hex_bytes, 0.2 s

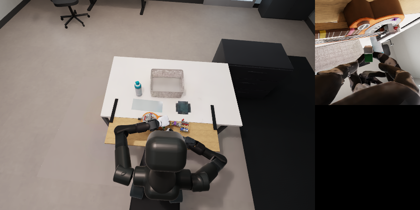R 86 1136 460, -41 42 81, -90 -30 -31, 30, tips -16 93 168, -16 147 178, -33 104 137, -39 104 115, -53 104 115. L 64 1152 504, -17 99 -1, 95 17 27, 13, tips 42 112 146, 41 156 144, 50 116 106, 63 116 91, 86 113 82. Camera 1286, 2 86 52, 100 -2 0

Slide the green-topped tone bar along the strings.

7FF805825800800800742800800800800800800800800800800800800800800800800800800800800800FFF800800800800800800800800800800800800800800800
